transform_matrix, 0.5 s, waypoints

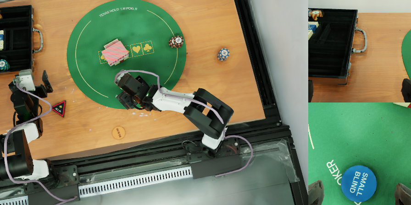R 275 -33 44, 43 31 -85, 59 -81 0, 70. L 382 311 101, 93 -4 -36, -3 -100 2, 89. Camera -138 -54 1417, 25 -5 -97, -18 -98 0
right matrix: 0.684 0.585 0.435 0.275 0.497 -0.811 0.310 -0.033 0.534 0.004 -0.846 0.044; gripper: 0.070
left matrix: 0.357 -0.034 0.933 0.382 0.008 -0.999 -0.039 0.311 0.934 0.021 -0.357 0.101; gripper: 0.089

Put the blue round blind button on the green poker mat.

right matrix: 0.682 0.584 0.441 0.274 0.491 -0.812 0.316 -0.033 0.542 0.001 -0.840 0.012; gripper: 0.069
left matrix: 0.357 -0.034 0.934 0.382 0.008 -0.999 -0.040 0.311 0.934 0.021 -0.356 0.101
